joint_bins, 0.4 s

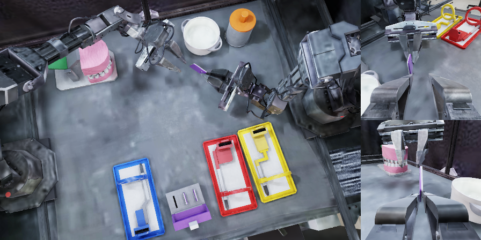R joints -7 25 66 34 -87 -2, 162 -129 77, 66 75 -6, 76 -65 4, 2. L joints 40 37 -11 -67 68 115, 192 -59 110, -56 -66 -49, -72 69 -10, 22. Camera -159 20 887, 24 -5 -97, -23 -97 -1

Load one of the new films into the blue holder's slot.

128 129 128 129 127 128 0 129 137 120 122 129 128 89
